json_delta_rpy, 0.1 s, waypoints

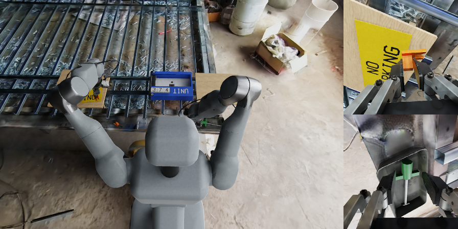R 439 -215 67, 33 -28 -90, 91 -16 39, 45. L 551 503 182, 9 34 -94, -89 -40 -22, 15. Camera -197 8 1206, 51 -1 -86, 2 -100 3

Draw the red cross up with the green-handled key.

{"right": {"position": {"x": 0.1, "y": 0.1, "z": 0.0}, "rotation": {"roll": 0.3, "pitch": 0.2, "yaw": 0.5}, "grip": 0.44}, "left": {"position": {"x": -5.0, "y": -0.1, "z": -10.0}, "rotation": {"roll": 1.7, "pitch": 9.3, "yaw": -1.4}, "grip": 0.00}}
